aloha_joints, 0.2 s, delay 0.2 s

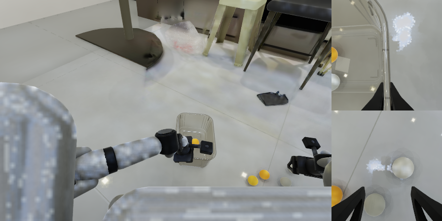R joints 27 44 30 -106 33 59 -13, 366 -492 87, 40 -9 -91, -20 -98 1, 59. L joints -20 30 -64 -107 -27 43 -49, 391 -38 118, 4 -35 -94, -98 15 -10, 7. Torso joints 18. Base. Camera 63 58 744, 69 0 -72, 0 -100 0
[-0.355, 0.525, -1.120, -1.875, -0.470, 0.758, -0.861, 0.08, 0.472, 0.760, 0.521, -1.858, 0.570, 1.029, -0.234, 0.66, 0.018, 0.000, 0.000, 0.000]

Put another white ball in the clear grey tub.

[-0.355, 0.525, -1.120, -1.875, -0.470, 0.758, -0.861, 0.03, 0.461, 0.745, 0.523, -1.788, 0.570, 0.986, -0.239, 0.67, 0.018, 0.000, 0.000, 0.000]
